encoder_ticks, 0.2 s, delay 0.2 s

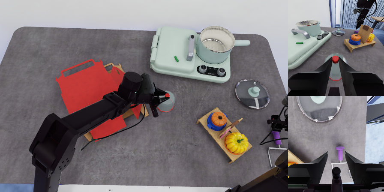R joints -46 106 81 -56 -7 -37, 275 -566 70, 17 -4 -98, -15 -99 1, 54. L joints -36 121 83 10 36 18, 396 -117 117, 22 -89 -40, -97 -24 0, 19. Camera 0 2 850, 48 -4 -88, -2 -100 3
1522,3250,2973,1415,1973,1623,54,1637,3421,2991,2157,2456,2252,19

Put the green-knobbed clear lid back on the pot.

1581,3146,2812,1691,1919,1772,55,1637,3421,2991,2157,2456,2252,0
